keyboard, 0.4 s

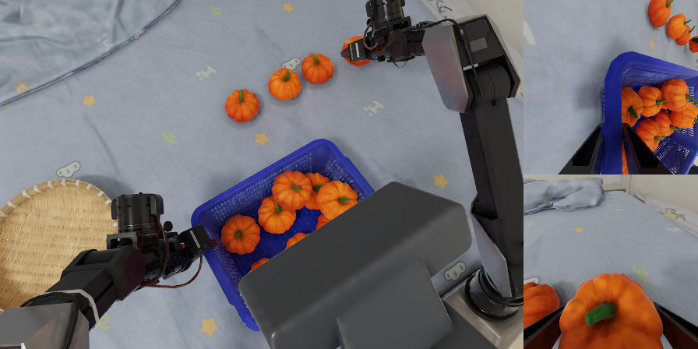R 251 700 619, -17 80 58, 96 0 28, 79. L -102 657 110, 47 84 27, 72 -54 43, 17. Camera 747, 0 93 37, 100 0 0

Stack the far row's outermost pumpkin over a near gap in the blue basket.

R> d4 r29 s14 x41 L> x17
